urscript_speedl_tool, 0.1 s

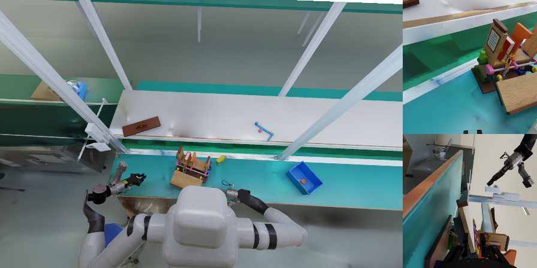R 45 1115 221, -98 2 19, -4 -99 -10, 18. L -341 1033 277, 58 62 53, 76 -18 -63, 14. Camera 1196, 1 87 49, 100 -2 0

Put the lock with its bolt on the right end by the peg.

speedl(in_tool([-0.006, 0.011, -0.051, -0.06, 0.01, 0.07]), a=5) # right
rq_move(45) # right
speedl(in_tool([0.000, 0.000, 0.000, 0.00, 0.00, 0.00]), a=5) # left
rq_move(204) # left
